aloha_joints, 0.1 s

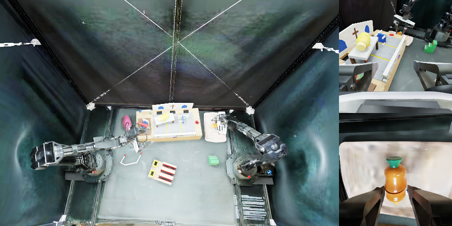R joints -62 -2 41 -6 41 124, 287 -323 43, 19 1 -98, -98 2 -19, 32. L joints 24 -26 59 9 -13 -13, 144 122 194, 34 -87 -35, -91 -39 10, 65. Camera -198 29 1249, 43 -2 -90, 2 -100 3
[0.412, -0.450, 1.021, 0.149, -0.223, -0.235, 1.00, -1.085, -0.027, 0.721, -0.098, 0.708, 2.161, 0.50]

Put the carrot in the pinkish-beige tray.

[0.412, -0.450, 1.021, 0.149, -0.223, -0.235, 1.00, -1.085, -0.017, 0.749, -0.103, 0.699, 2.159, 0.00]
